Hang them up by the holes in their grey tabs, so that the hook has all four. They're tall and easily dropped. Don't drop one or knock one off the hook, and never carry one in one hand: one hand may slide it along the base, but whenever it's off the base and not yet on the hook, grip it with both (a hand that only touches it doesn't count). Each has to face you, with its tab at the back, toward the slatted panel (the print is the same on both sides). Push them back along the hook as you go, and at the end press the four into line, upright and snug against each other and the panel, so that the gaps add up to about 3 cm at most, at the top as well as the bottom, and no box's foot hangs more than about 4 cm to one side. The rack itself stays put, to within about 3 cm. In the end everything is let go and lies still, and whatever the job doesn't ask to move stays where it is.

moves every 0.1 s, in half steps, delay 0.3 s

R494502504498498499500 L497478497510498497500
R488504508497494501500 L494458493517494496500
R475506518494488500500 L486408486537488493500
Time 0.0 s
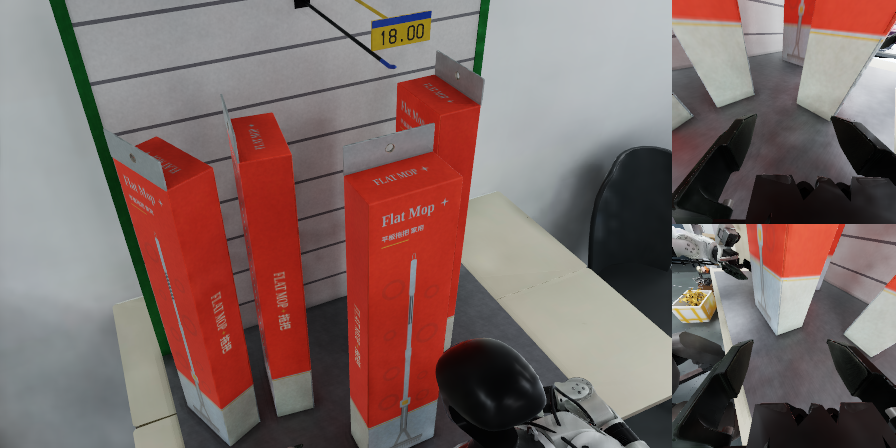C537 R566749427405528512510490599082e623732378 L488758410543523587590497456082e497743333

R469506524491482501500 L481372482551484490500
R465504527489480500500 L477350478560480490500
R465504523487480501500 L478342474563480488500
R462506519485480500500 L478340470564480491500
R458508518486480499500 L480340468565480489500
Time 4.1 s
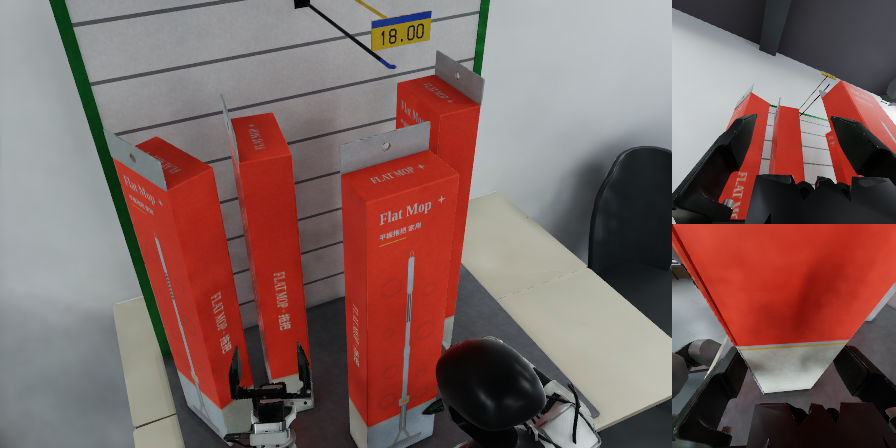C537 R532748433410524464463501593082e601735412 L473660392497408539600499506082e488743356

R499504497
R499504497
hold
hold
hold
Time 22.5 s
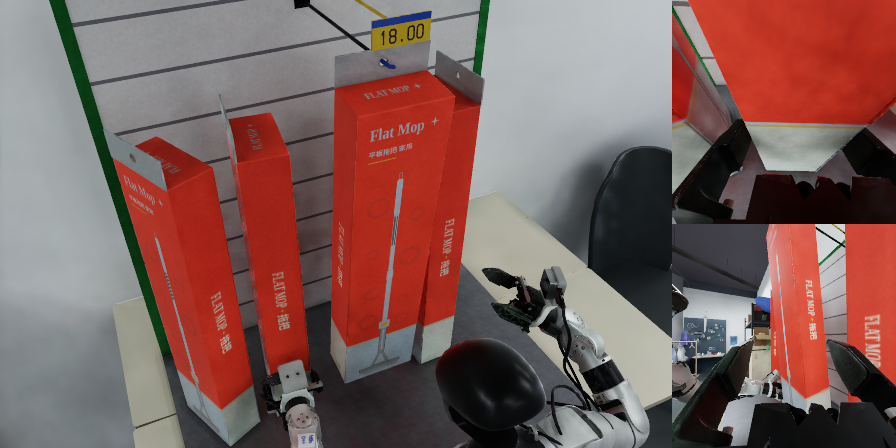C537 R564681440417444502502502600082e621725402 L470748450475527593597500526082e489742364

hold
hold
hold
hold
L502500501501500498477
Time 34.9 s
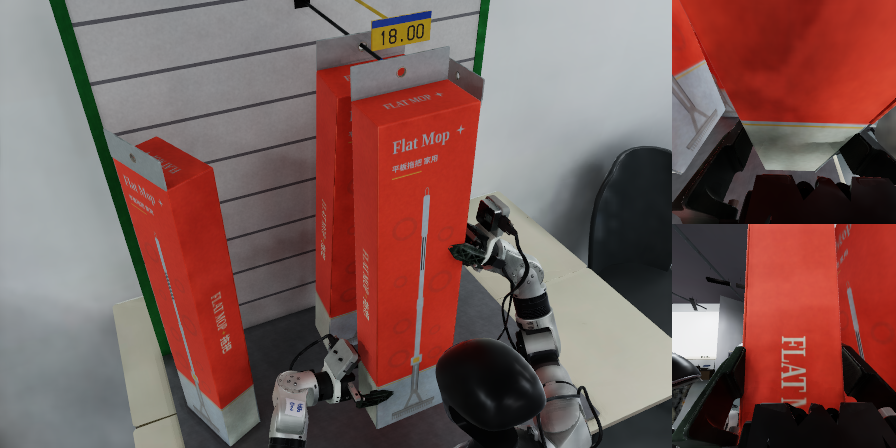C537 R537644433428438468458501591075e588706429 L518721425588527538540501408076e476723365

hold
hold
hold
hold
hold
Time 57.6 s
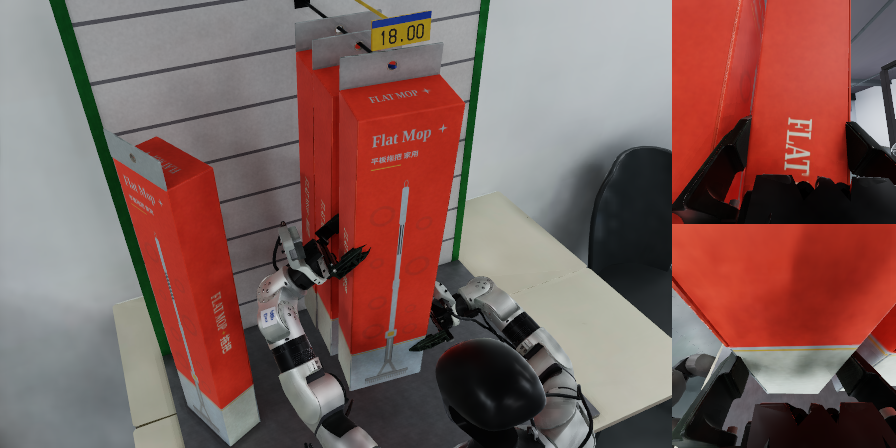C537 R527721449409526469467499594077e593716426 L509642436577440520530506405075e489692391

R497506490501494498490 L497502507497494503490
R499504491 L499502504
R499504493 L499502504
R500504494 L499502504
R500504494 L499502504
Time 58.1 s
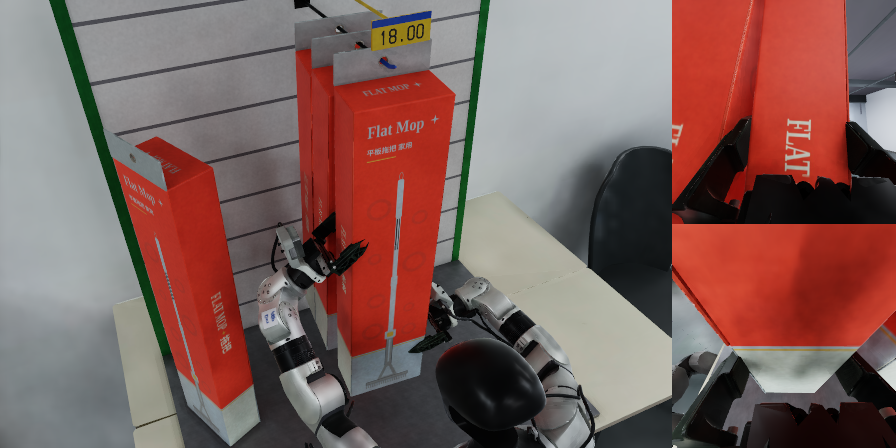C537 R527723449410526465464500593076e592715427 L508643440575439527535502406075e489693392

R501504492 L499502504
R500502494 L499502504
R500502494 L499500504
R500502494 L499500504
R501502496 L500502504
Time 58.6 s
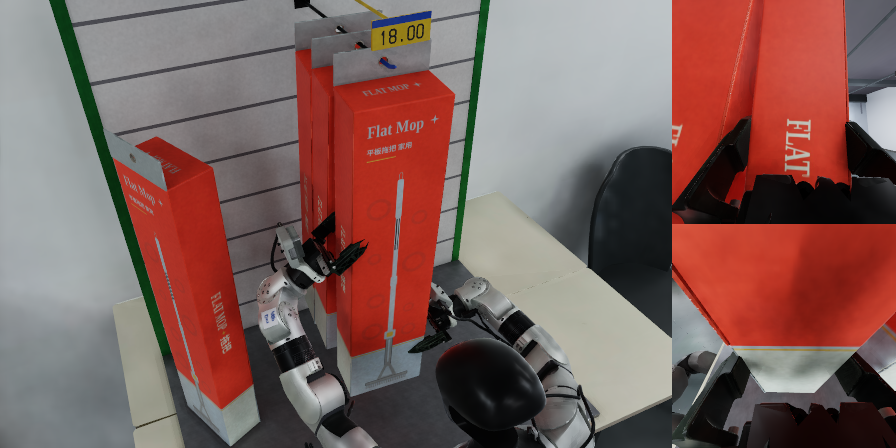C537 R527723449410526465464500593075e592715427 L508643440575439527536503407074e489693392

R501502496 L500502504
L500502504
L500504506
L498502506
R501502498498500499514 L498502506496496500514
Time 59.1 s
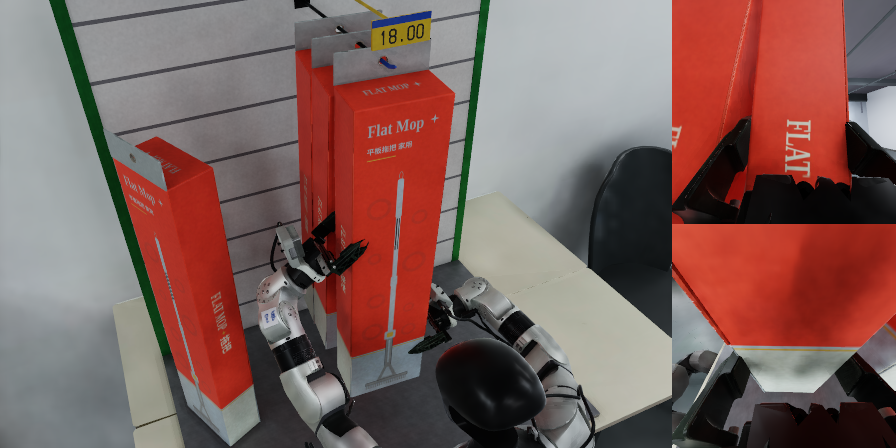C537 R527723449410526465463500593075e592715427 L508643440575439527536503407075e489692392

R501502498498500499508 L498504506496496500508
R499502502498502499505 L500504504494498500505
R496500516499510502500 L506508507491502501500
R497498514501508503500 L510508508490504503500
R498498510 L509510504493504501500
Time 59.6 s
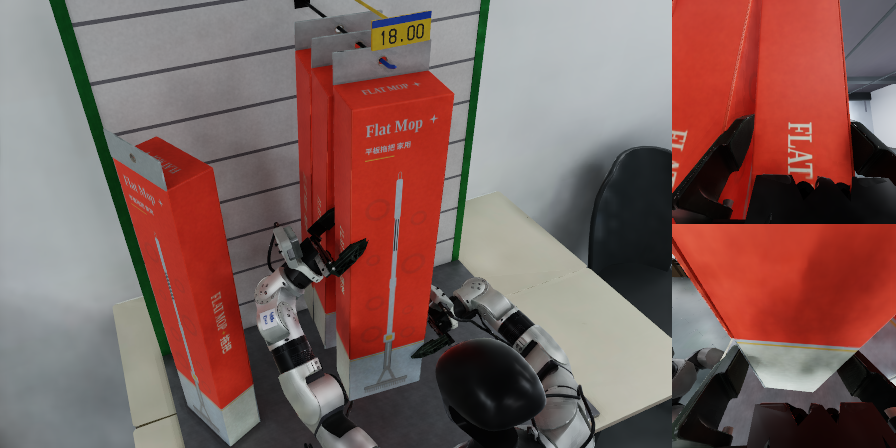C537 R527723447412526460459501591082e592715427 L506643439574438528539505408082e489693391

R519492518500512500500 L493520497495496502500
R538486528500518500500 L479530487499490504500
R565476552500530500500 L453548477499482502500
R580470571502540501500 L434558467500476500500
R574454542500544500500 L459546458497472501500
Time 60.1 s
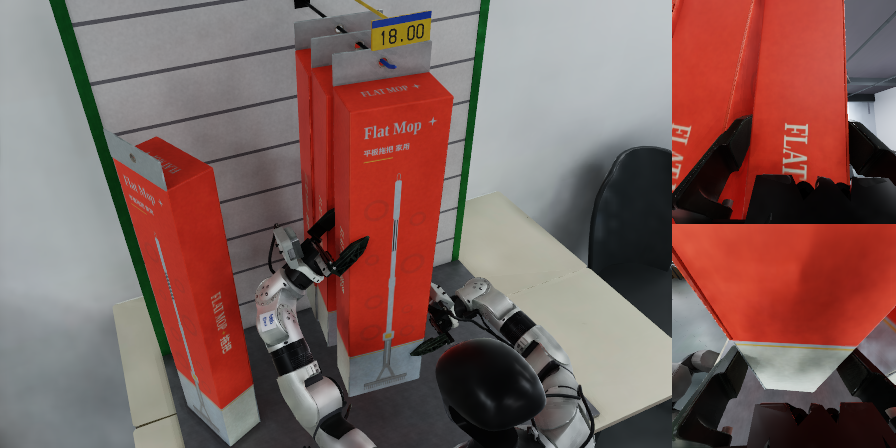C537 R529723449410526465464501593082e594715426 L506644440573440531541502409082e487696390

R559440509499544502500 L497508438504470501500
R527452485499524502500 L519476436514484503500
R504470489501510503500 L516474455512496503500
R497490501 L504484478508504501500
R502496505 L501492486504504500500
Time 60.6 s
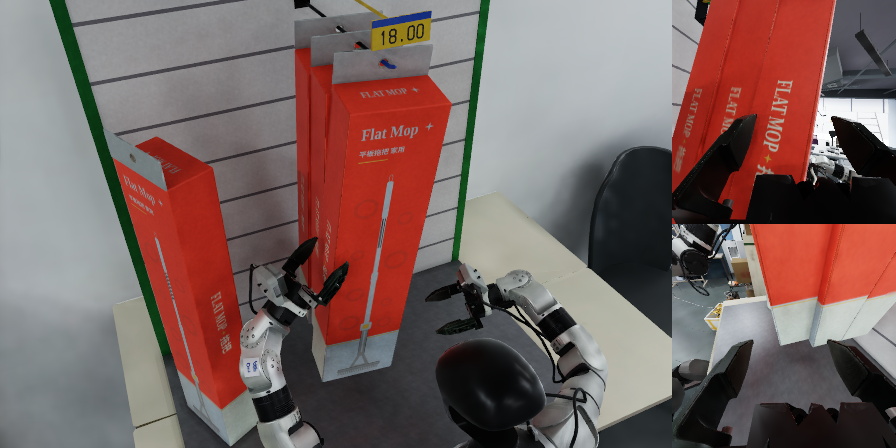C537 R544715456404527491491501600082e606711422 L497655435563442551561497421082e479711382

R505498509 L499492487506504500500
R505500509 L499494487504504500500
R506500507 L499496491
R504500506 L499496493
L499500497
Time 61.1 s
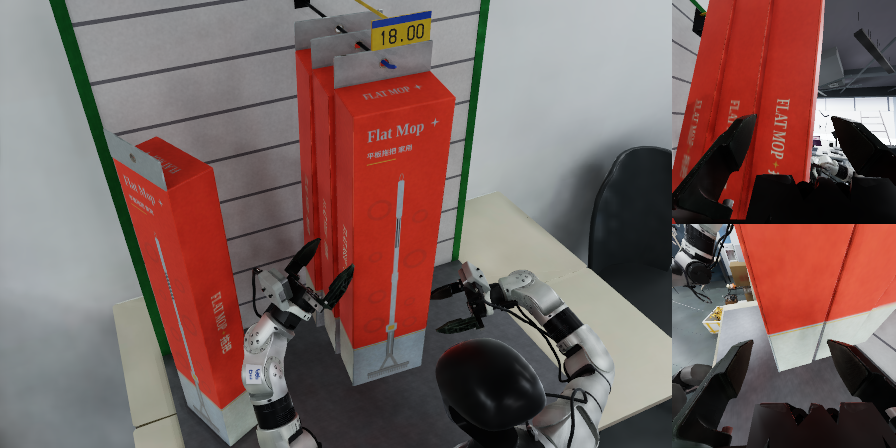C537 R543713455404526492492501600082e608710421 L498653432563441550562500422082e478712380

hold
hold
hold
hold
hold
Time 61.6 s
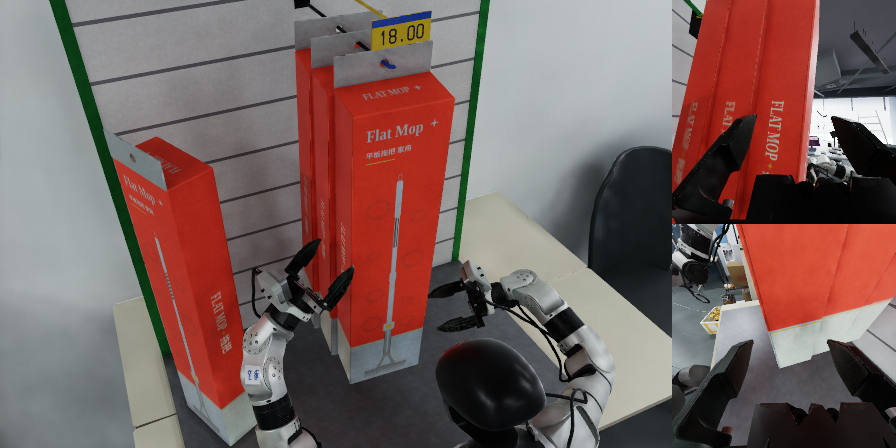C537 R544713456404526494494501600082e609710421 L498652431564440548561501421082e478712380

hold
hold
R502484490503504508460 L504498495500494500460
R505466483505510515460 L507496492499486502460
R505426461509518532460 L519488480501474503460
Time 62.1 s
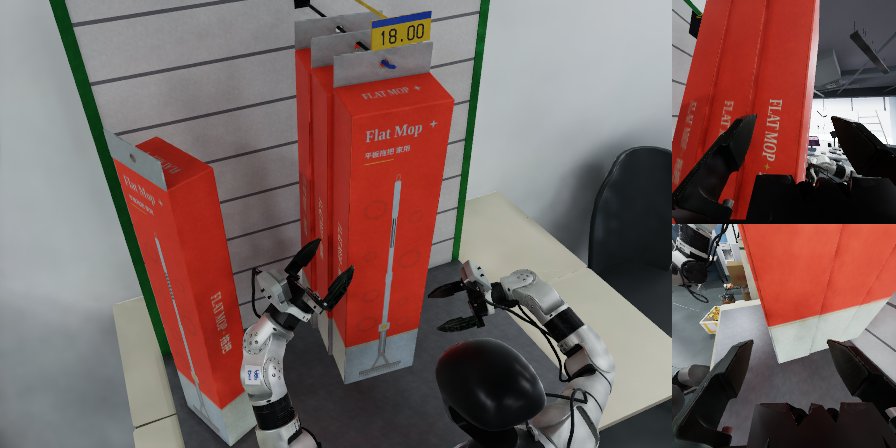C537 R544713456404526494494501600082e609710420 L498652431564440548561501421082e478712380

R502394447511524543460 L525482471503466503460
R496374436512528550463 L533482470503462503464
R488356433517530554478 L537480472503460503480
R484360438517530554500 L537492483500458500500
R483366441515530553500 L535502493498458499500
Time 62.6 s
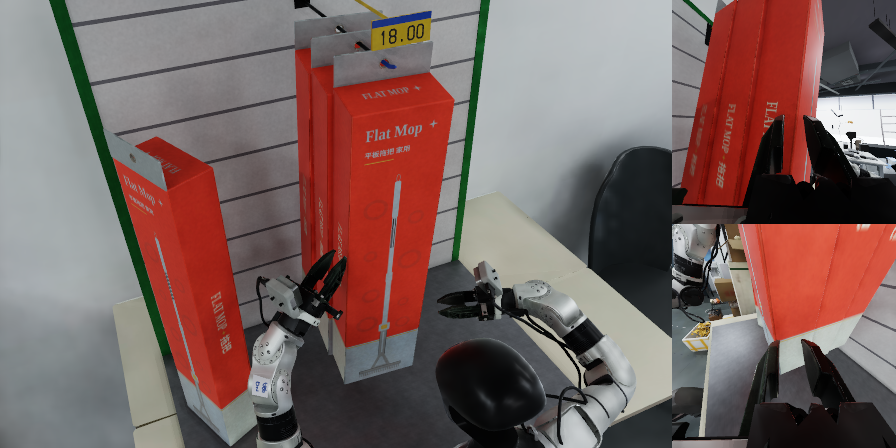C537 R545703451401511509509497600013e616712415 L500651429555441559573501432010e478715378

R478372452513532553500 L536506501499458497500
R474382462512534550500 L535504510499458497500
R467390476509534549500 L539502511501458498500
R460404488505534547500 L536502517501456498500
R462424504500530539500 L530502516499462497500
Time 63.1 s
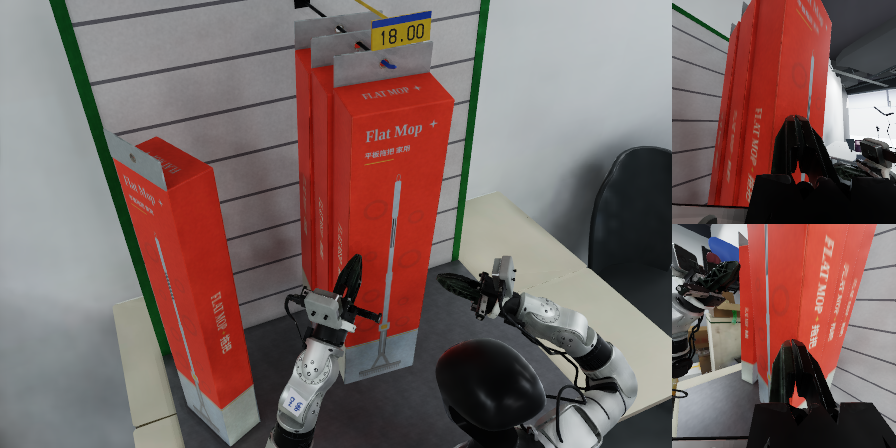C537 R541672439410468531536490593000e615713414 L508649426534441573591501458000e478715378

R466444514499530530500 L523504518498466499500
R472480538494520515500 L506506528498478499500
R477500551494512504500 L490506541498488499500
R478512565494508500500 L475504552498494499500
R475510563 L467504560
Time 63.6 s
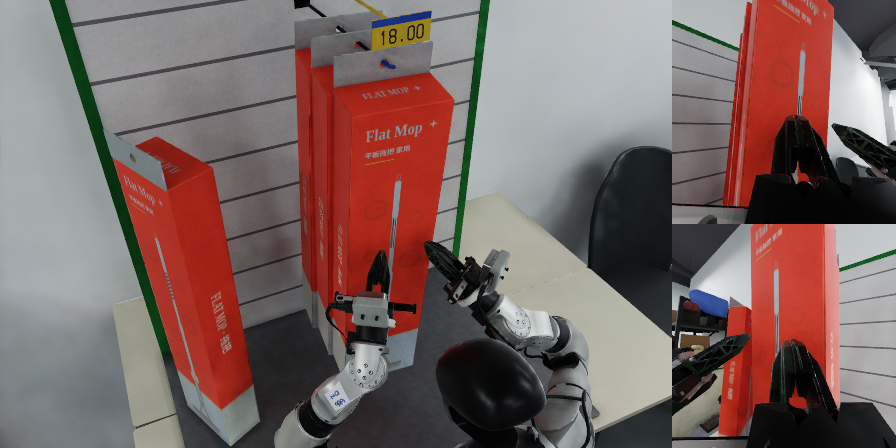C537 R533649433433439542555497583000e599706426 L517648427515439578598502482000e481711385

R474510565 L467504562
R474512571 L469502561
R477510573498506499500 L469502561
R475508568 L472502560
R474508565 L473502558
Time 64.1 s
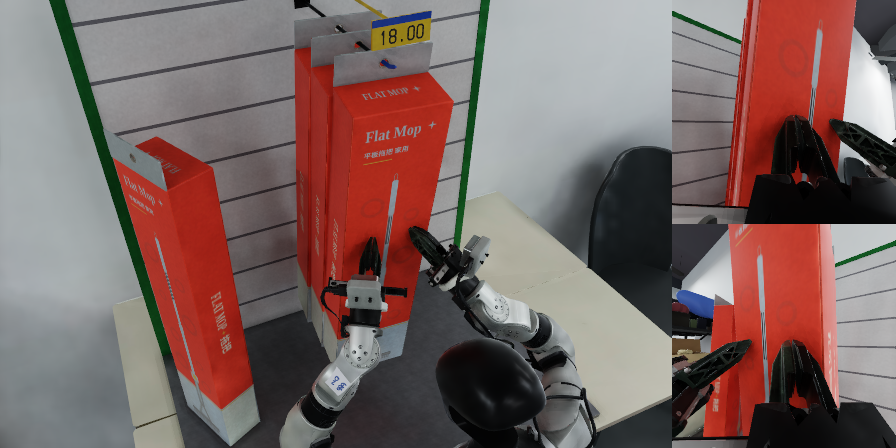C537 R528649444435438545557499582000e593707428 L513649438513440579599501485000e483712387

R475510568 L472504560
R475512568497504497500 L471506562
R476514570497506497500 L473506562
R481516559495506496500 L477508551
R485518548495506496500 L482510540497494501500
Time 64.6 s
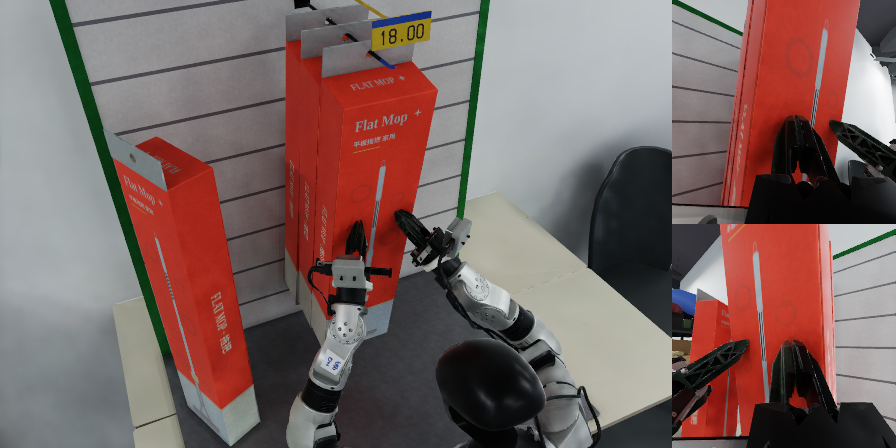C537 R523649455435437544556499583000e588708429 L508649449513439578599501484000e486712390

R490520535496506494500 L488510525496494500500
R493520527494506493500 L488510519496494500500
R498518516493506495500 L494510509496494500500
R499518508493506495500 L497508501496494500500
R510514485493506495500 L507506477496494500500
